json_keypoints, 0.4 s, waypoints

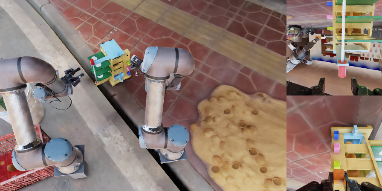R 635 -146 388, 69 33 -64, -43 90 0, 20. L 569 232 427, 43 -87 25, 90 45 0, 52. Camera -335 -2 1546, 51 -13 -85, -14 -99 6
{"right": {"points": [552.2, -186.0, 465.4, 643.7, -164.2, 388.1, 626.1, -127.7, 388.1]}, "left": {"points": [517.3, 336.0, 397.4, 601.4, 247.9, 427.2, 536.7, 215.7, 427.0]}}

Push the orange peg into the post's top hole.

{"right": {"points": [585.6, -169.9, 477.8, 672.8, -138.7, 401.0, 664.1, -120.6, 401.0]}, "left": {"points": [517.5, 336.8, 397.9, 601.4, 248.5, 427.4, 536.6, 216.6, 427.9]}}
